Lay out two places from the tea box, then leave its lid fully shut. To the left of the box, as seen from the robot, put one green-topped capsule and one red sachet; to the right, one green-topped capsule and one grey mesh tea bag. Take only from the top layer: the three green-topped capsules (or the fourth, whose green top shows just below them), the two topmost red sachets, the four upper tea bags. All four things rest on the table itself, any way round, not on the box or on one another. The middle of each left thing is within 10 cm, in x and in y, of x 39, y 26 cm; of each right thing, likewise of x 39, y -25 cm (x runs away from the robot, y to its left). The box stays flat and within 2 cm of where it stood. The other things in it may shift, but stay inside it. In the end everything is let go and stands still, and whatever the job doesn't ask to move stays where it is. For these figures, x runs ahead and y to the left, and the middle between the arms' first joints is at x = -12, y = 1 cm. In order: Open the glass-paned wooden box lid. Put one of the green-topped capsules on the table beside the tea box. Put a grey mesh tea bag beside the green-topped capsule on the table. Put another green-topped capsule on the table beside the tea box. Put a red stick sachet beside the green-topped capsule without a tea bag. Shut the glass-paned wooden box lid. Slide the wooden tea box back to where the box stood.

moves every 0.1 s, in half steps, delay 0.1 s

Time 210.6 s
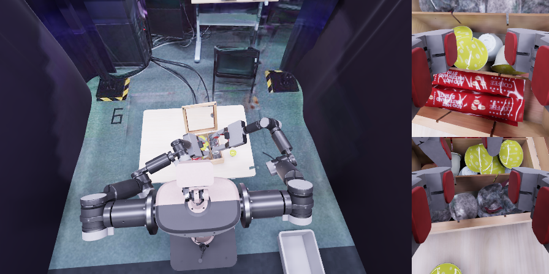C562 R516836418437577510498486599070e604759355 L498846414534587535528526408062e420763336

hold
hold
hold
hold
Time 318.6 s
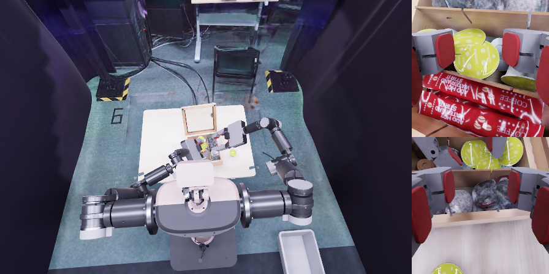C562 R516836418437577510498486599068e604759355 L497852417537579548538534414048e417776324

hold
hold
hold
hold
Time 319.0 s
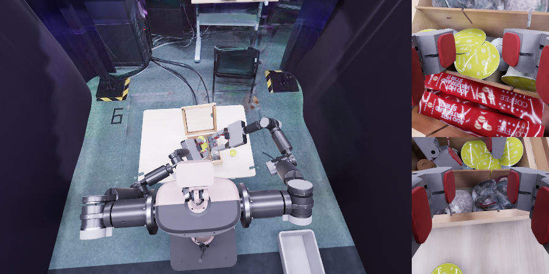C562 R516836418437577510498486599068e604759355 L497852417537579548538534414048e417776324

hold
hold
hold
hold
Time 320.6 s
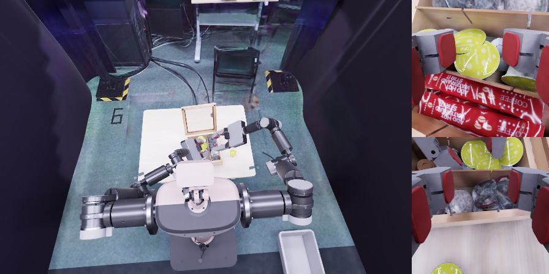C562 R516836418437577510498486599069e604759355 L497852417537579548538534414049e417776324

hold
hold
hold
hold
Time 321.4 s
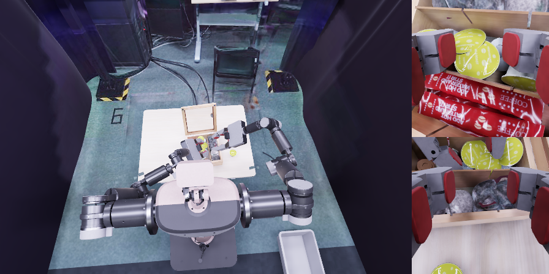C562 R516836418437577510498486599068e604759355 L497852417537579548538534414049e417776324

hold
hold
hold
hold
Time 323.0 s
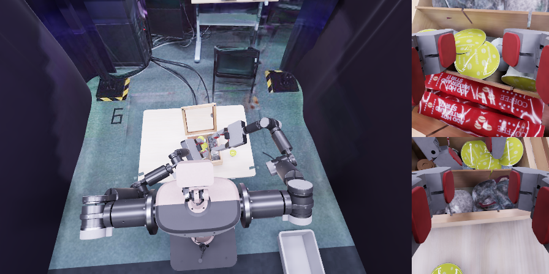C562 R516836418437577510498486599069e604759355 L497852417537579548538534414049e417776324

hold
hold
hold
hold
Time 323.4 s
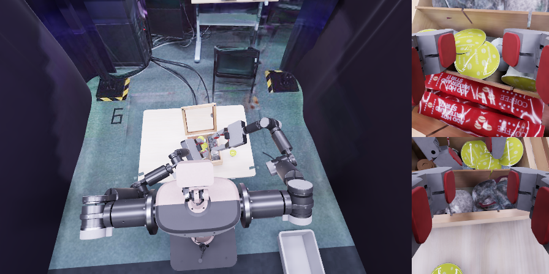C562 R516836418437577510498486599068e604759355 L497852417537579548538534414049e417776324

hold
hold
hold
hold
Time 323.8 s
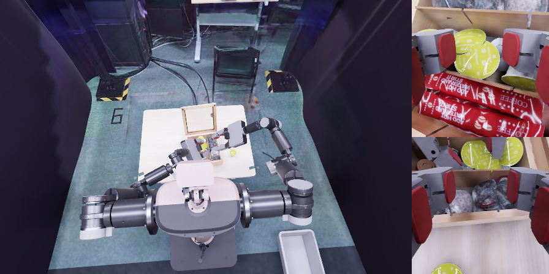C562 R516836418437577510498486599069e604759355 L497852417537579548538534414049e417776324

hold
hold
hold
hold
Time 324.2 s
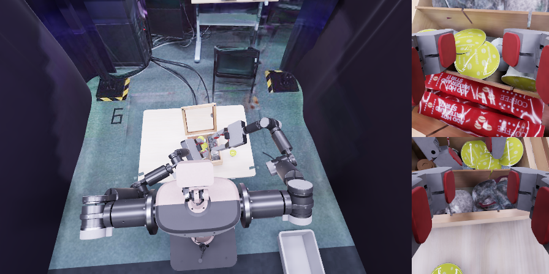C562 R516836418437577510498486599069e604759355 L497852417537579548538534414049e417776324

hold
hold
hold
hold
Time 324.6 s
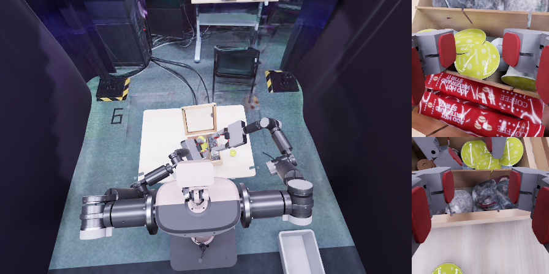C562 R516836418437577510498486599070e604759355 L497852417537579548538534414049e417776324

hold
hold
hold
hold
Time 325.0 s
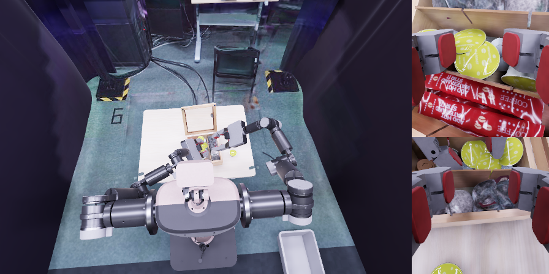C562 R516836418437577510498486599070e604759355 L497852417537579548538534414049e417776324

hold
hold
hold
hold
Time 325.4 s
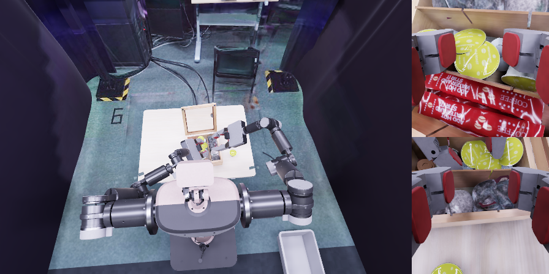C562 R516836418437577510498486599069e604759355 L497852417537579548538534414049e417776324

hold
hold
hold
hold
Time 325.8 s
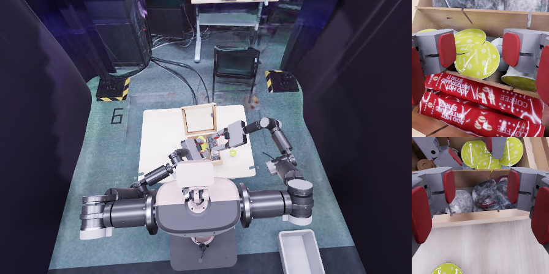C562 R516836418437577510498486599068e604759355 L497852417537579548538534414049e417776324

hold
hold
hold
hold
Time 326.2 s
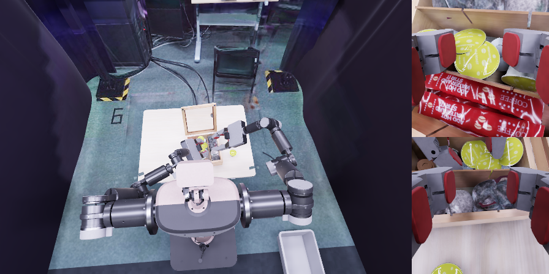C562 R516836418437577510498486599069e604759355 L497852417537579548538534414049e417776324

hold
hold
hold
hold
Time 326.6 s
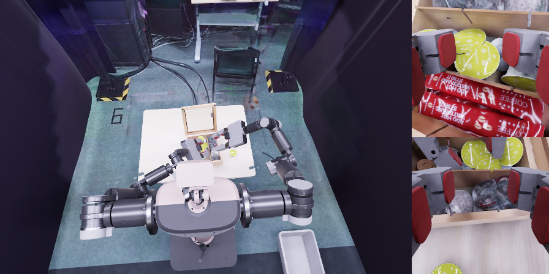C562 R516836418437577510498486599070e604759355 L497852417537579548538534414049e417776324

hold
hold
hold
hold
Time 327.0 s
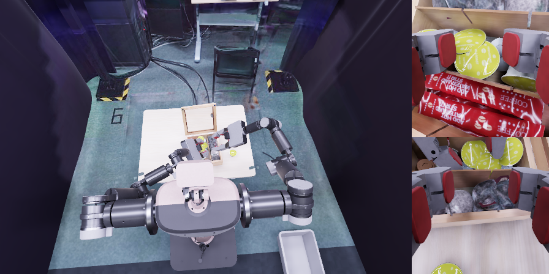C562 R516836418437577510498486599070e604759355 L497852417537579548538534414049e417776324

hold
hold
hold
hold
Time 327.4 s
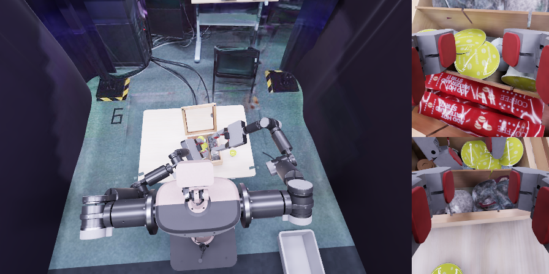C562 R516836418437577510498486599069e604759355 L497852417537579548538534414049e417776324

hold
hold
hold
hold
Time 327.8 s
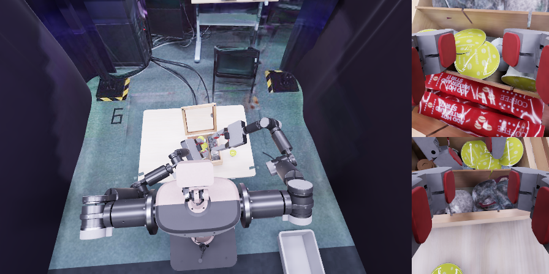C562 R516836418437577510498486599067e604759355 L497852417537579548538534414049e417776324

hold
hold
hold
hold
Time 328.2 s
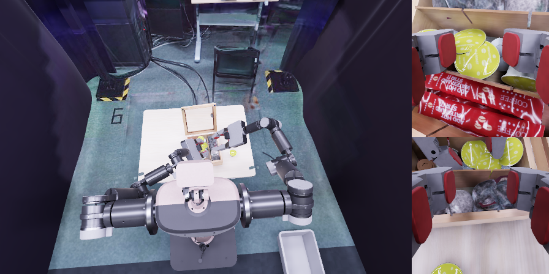C562 R516836418437577510498486599069e604759355 L497852417537579548538534414049e417776324

L500498498
L500496500
L502494500
L502492500
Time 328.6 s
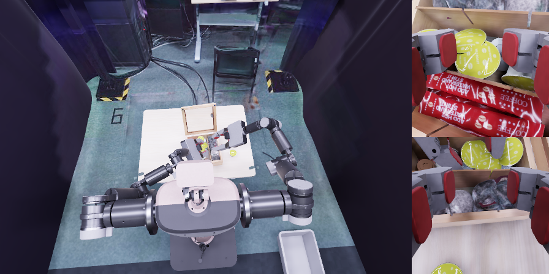C562 R516836418437577510498486599069e604759355 L497852417537580548537534414050e417776324

L502492502
L500494502
L500496500
hold
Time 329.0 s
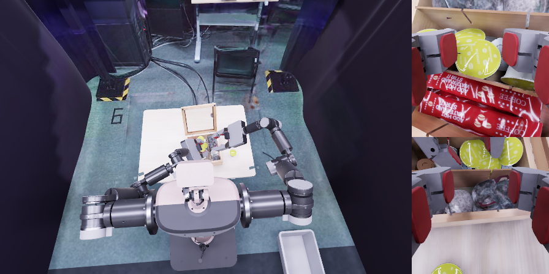C562 R516836418437577510498486599070e604759355 L497851416537580547537534414050e417776324

hold
hold
hold
hold
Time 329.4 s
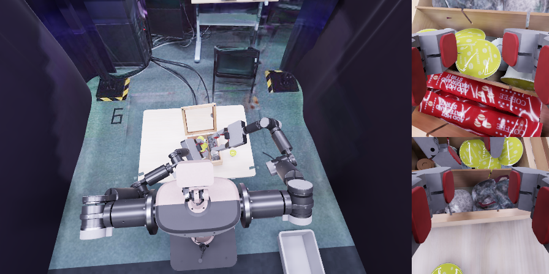C562 R516836418437577510498486599068e604759355 L497851416537580547537534414050e417776324

hold
hold
hold
hold
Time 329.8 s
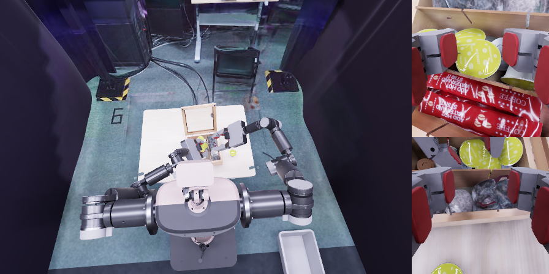C562 R516836418437577510498486599068e604759355 L497851416537580547537534414050e417776324

hold
hold
hold
hold
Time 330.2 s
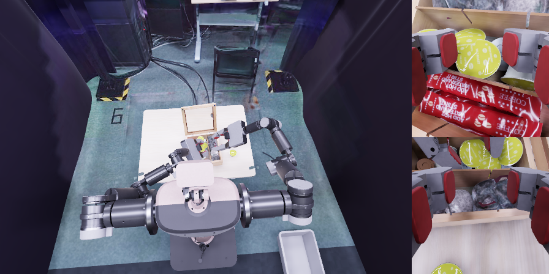C562 R516836418437577510498486599068e604759355 L497851416537580547537534414050e417776324

hold
hold
hold
hold
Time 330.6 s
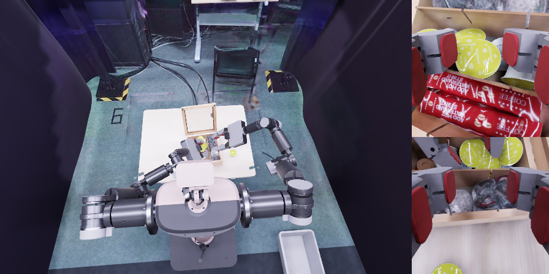C562 R516836418437577510498486599070e604759355 L497851416537580547537534414050e417776324

hold
hold
hold
hold
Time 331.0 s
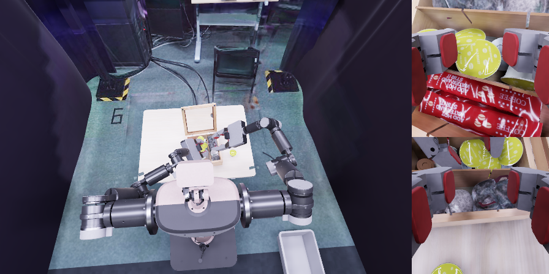C562 R516836418437577510498486599070e604759355 L497851416537580547537534414050e417776324

hold
hold
hold
hold
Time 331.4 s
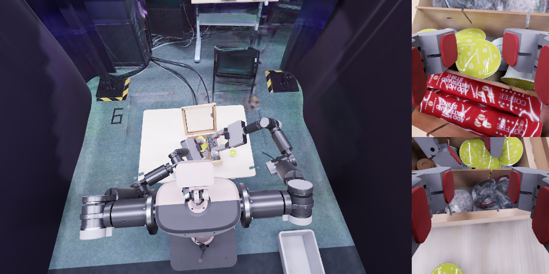C562 R516836418437577510498486599070e604759355 L497851416537580547537534414050e417776324

hold
hold
hold
hold
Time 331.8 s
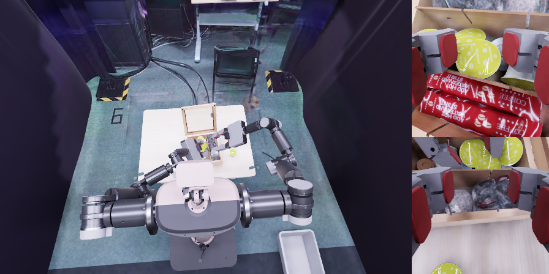C562 R516836418437577510498486599069e604759355 L497851416537580547537534414050e417776324

hold
hold
hold
hold
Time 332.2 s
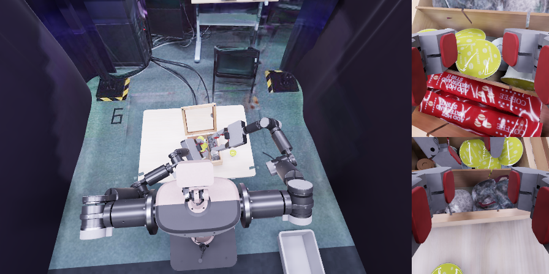C562 R516836418437577510498486599069e604759355 L497851416537580547537534414050e417776324

hold
hold
hold
hold
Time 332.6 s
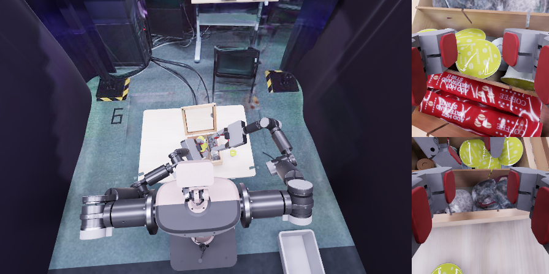C562 R516836418437577510498486599068e604759355 L497851416537580547537534414050e417776324

hold
hold
hold
hold
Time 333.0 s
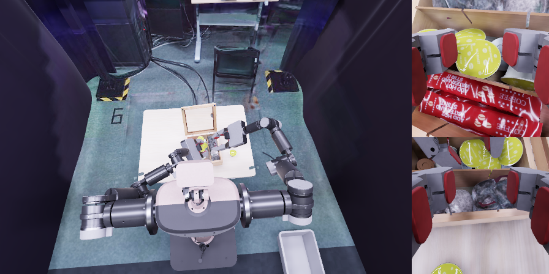C562 R516836418437577510498486599069e604759355 L497851416537580547537534414050e417776324

hold
hold
hold
hold
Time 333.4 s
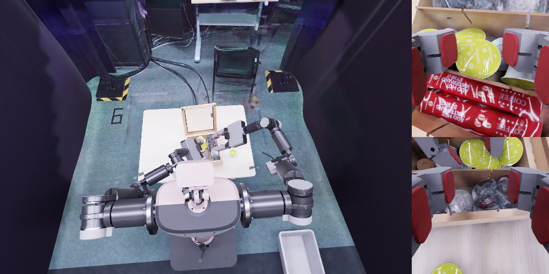C562 R516836418437577510498486599071e604759355 L497851416537580547537534414050e417776324

hold
hold
hold
hold
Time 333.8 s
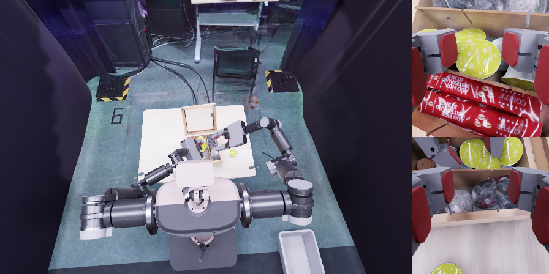C562 R516836418437577510498486599070e604759355 L497851416537580547537534414050e417776324

hold
hold
hold
hold
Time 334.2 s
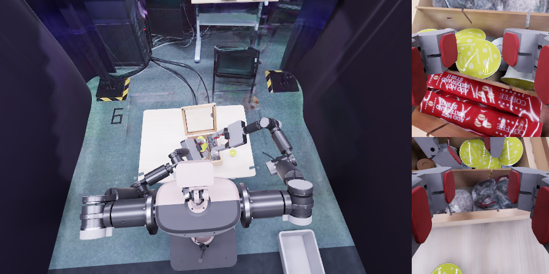C562 R516836418437577510498486599068e604759355 L497851416537580547537534414050e417776324

hold
hold
hold
hold
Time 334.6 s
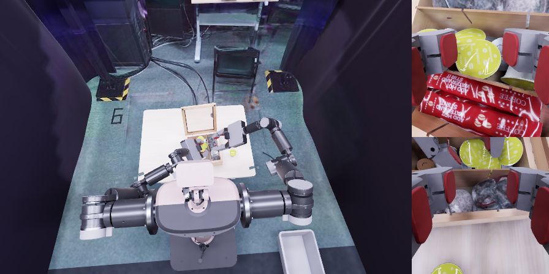C562 R516836418437577510498486599069e604759355 L497851416537580547537534414050e417776324

hold
hold
hold
hold
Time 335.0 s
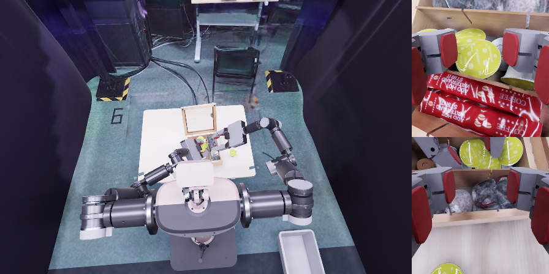C562 R516836418437577510498486599069e604759355 L497851416537580547537534414050e417776324

hold
hold
L502492502
L502484504
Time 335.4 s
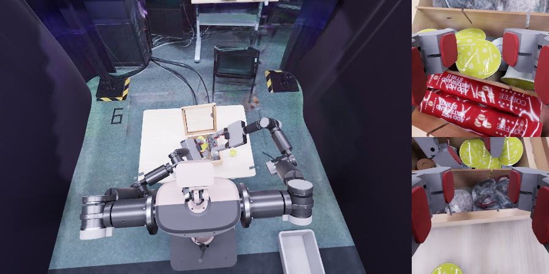C562 R516836418437577510498486599071e604759355 L497851416537580547537534414050e417775325

L502472506
L502466506
L502458504
L500452502
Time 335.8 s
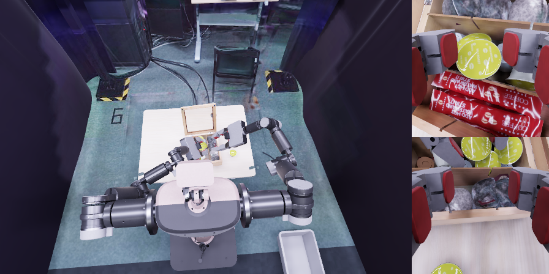C562 R516836418437577510498486599069e604759355 L496846417536580547537534414050e417774326

L498448502
L496444500
L500466500
L502490500e491496509
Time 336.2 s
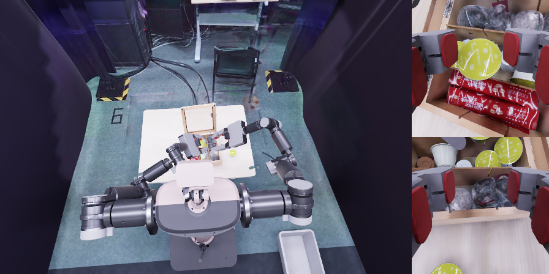C562 R516836418437577510498486599068e604759355 L495836417536580547538534414050e418772328

Le491498507
hold
hold
hold
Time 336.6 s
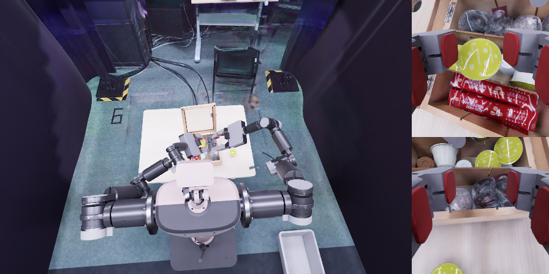C562 R516836418437577510498486599069e604759355 L496835417537580547537534414050e417772329

hold
hold
hold
hold
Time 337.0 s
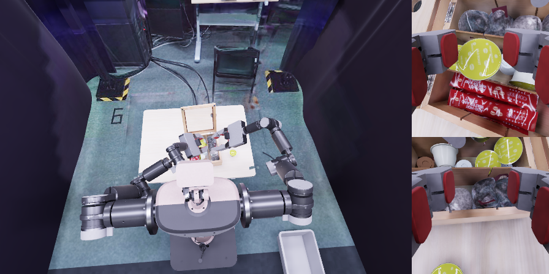C562 R516836418437577510498486599070e604759355 L496835417537580547537534414050e417772329

hold
hold
hold
hold
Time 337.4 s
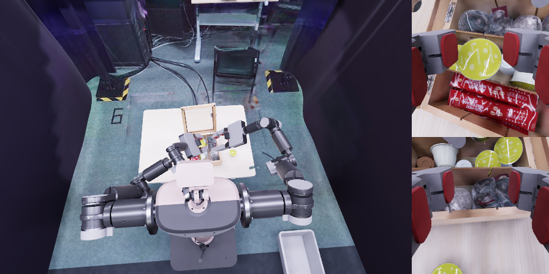C562 R516836418437577510498486599070e604759355 L496835417537580547537534414050e417772329

hold
hold
hold
hold
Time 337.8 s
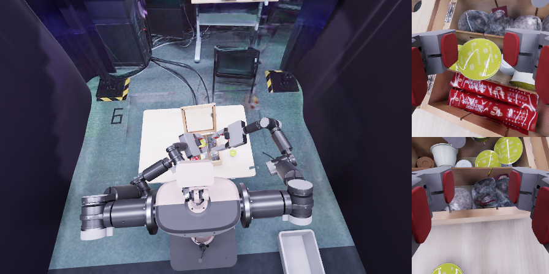C562 R516836418437577510498486599068e604759355 L496835417537580547537534414050e417772329

hold
hold
hold
hold
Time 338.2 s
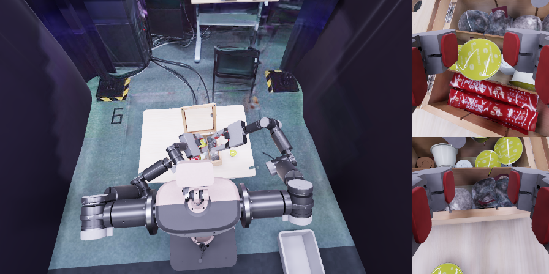C562 R516836418437577510498486599068e604759355 L496835417537580547537534414050e417772329

hold
hold
hold
hold
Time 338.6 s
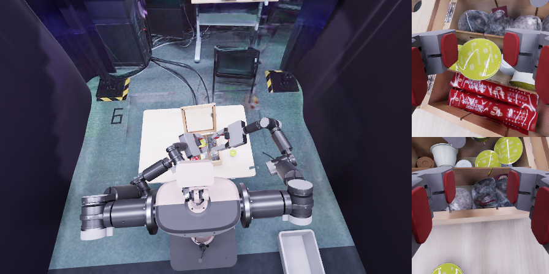C562 R516836418437577510498486599068e604759355 L496835417537580547537534414050e417772329

hold
hold
hold
hold
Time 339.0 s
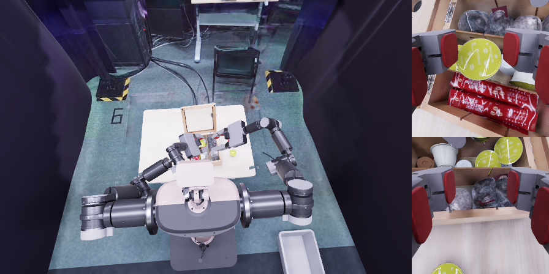C562 R516836418437577510498486599069e604759355 L496835417537580547537534414050e417772329

hold
hold
hold
hold
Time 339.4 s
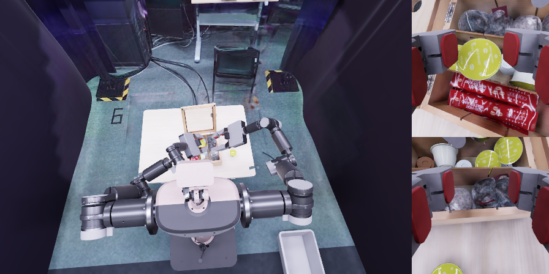C562 R516836418437577510498486599070e604759355 L496835417537580547537534414050e417772329

hold
hold
hold
hold
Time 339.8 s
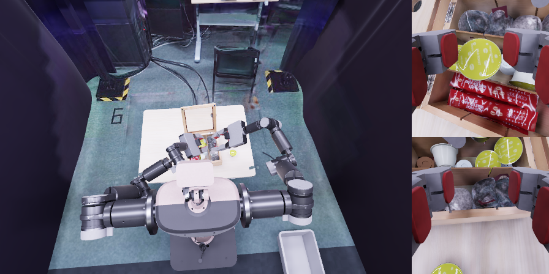C562 R516836418437577510498486599070e604759355 L496835417537580547537534414050e417772329

hold
hold
hold
hold
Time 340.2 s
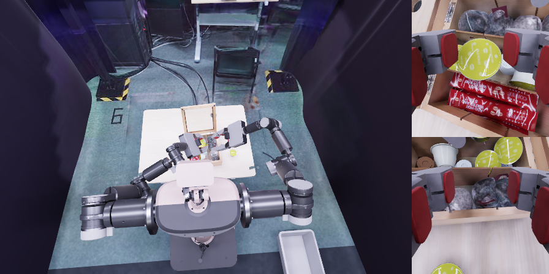C562 R516836418437577510498486599068e604759355 L496835417537580547537534414050e417772329

hold
hold
hold
hold
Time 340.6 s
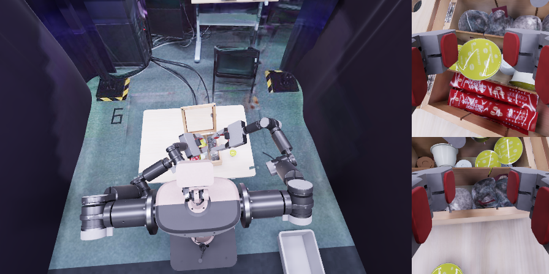C562 R516836418437577510498486599068e604759355 L496835417537580547537534414050e417772329

hold
hold
hold
hold
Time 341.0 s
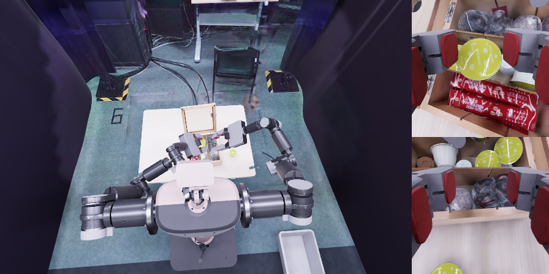C562 R516836418437577510498486599070e604759355 L496835417537580547537534414050e417772329

hold
hold
hold
hold
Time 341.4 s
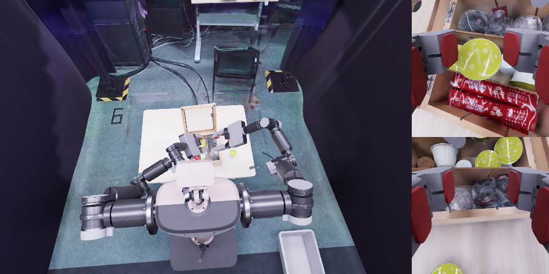C562 R516836418437577510498486599070e604759355 L496835417537580547537534414050e417772329

hold
hold
hold
L464490496
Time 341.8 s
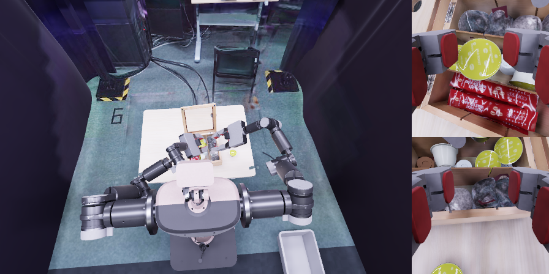C562 R516836418437577510498486599070e604759355 L496835417537580547537534414050e416773329

L428482491
L403490480498500496500
L392498471497500492500
L386504466495500492500
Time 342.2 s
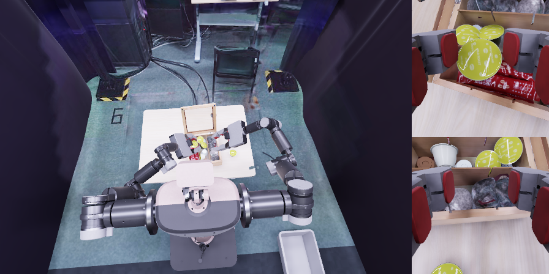C562 R516836418437577510498486599069e604759355 L481831414539579547537533413050e406777326

L386502466495500492500
L384502466495498492500
L384502466495498492500
L392504469497500492500
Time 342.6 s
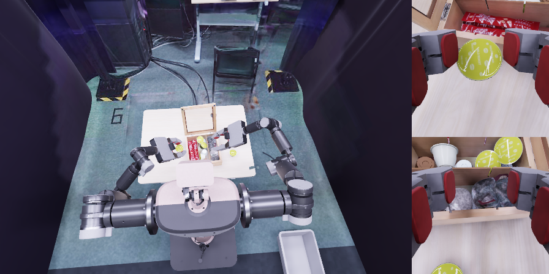C562 R516836418437577510498486599068e604759355 L457832407544578543539527412050e388783317

L394510471497498492500
L417528476496498494500
L439544482
L467564488
